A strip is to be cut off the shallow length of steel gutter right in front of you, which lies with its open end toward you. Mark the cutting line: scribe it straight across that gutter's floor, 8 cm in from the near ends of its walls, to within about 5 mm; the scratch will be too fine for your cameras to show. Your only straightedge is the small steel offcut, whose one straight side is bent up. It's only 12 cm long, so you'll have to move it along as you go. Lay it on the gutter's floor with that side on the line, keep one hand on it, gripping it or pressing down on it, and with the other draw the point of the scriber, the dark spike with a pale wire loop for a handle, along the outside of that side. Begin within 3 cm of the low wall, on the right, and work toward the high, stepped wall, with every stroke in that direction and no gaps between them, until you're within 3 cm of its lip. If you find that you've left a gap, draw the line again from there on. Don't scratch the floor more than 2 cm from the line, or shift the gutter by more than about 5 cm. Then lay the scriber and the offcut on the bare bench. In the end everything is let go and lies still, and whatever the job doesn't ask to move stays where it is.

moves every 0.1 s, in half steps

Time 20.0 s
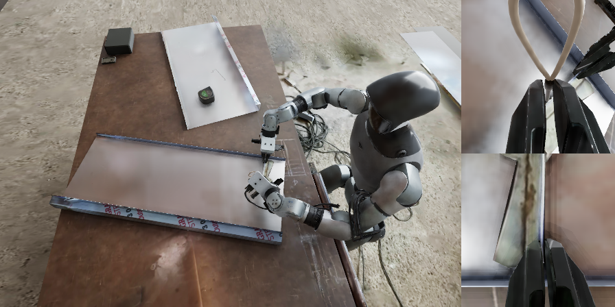C555 R532726396492586451402501518002e578674434 L524714376472542586573451548006e577688318

R508512506501504496499 L495514464489496494494
R508512506501504496499 L494514468492496494494
R508512506504504495499 L496514472492496494494
R500504500500502497499 L497514478494496495494
R492498497498498499499 L496512482495496496494
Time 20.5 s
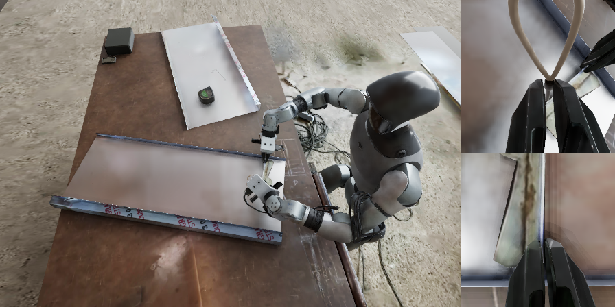C555 R532726396492587450402502518002e578674434 L523714373472544585572452549006e576686316

R493498490 L496504492498496499494
R492500481 L497498498501498498494
R491500463
R490500447
R488500440 L498502496
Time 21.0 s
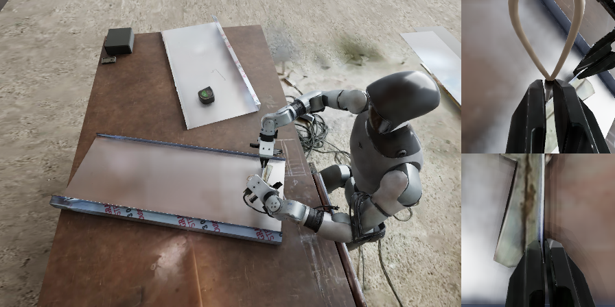C555 R530726390493586450402502518002e575675431 L522714372471545585572452550006e576686316

R491500440 L498502496
R493502454
R497504468
R499504482
R500502490
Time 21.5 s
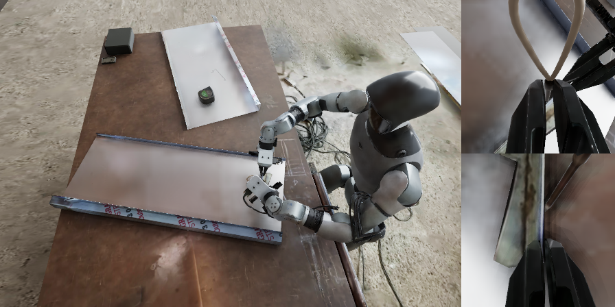C555 R529726382492586450402502518002e572677426 L522714372471545585572451550006e576686316

R501502496
R502502497
R502502497
R502502497
R502502497
R502502497
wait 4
R503506502501502498499 L502508497
R505510506505504496499 L503516492498500499494
R505510506 L503516487497498498494
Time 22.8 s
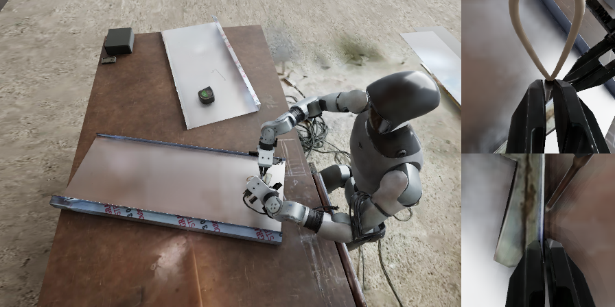C555 R529726382492586450402501518002e572677426 L522714372472544585571450549006e576686316

R505510506 L502516484494498498494
R505510506 L501514476490498497494
R505510506 L500514470490500497494
R505510506 L498514466488500496494
R505510506 L497512468487500497494
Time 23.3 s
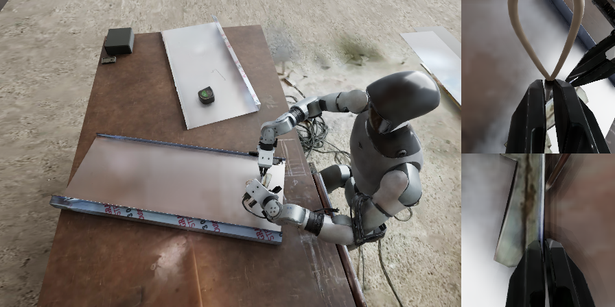C555 R529726382492587451402501518001e572677426 L521714367472547584571452551006e575685314

R505510506 L499514469487500497494
R505510506 L499514469487502497494
R505510506 L499514469487502497494
R505510506 L498514466487500497494
R505510506 L498514466487500497494
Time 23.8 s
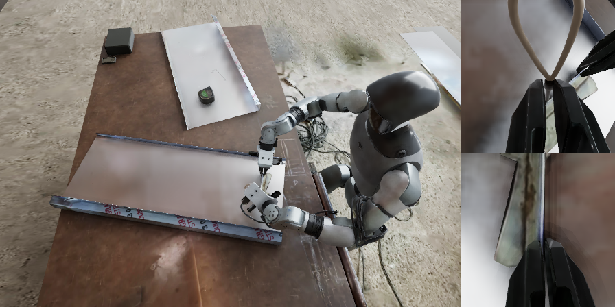C555 R529726381492587451402501518001e572677426 L520714362473551581572455553006e574682312

R505510506502504497499 L497514468487500497494
R505510506 L499514472487500497494
R505510506 L499514474490500497494
R500500500498500499499 L499512482491500498494
R496492495496498502499 L498510486493498500494
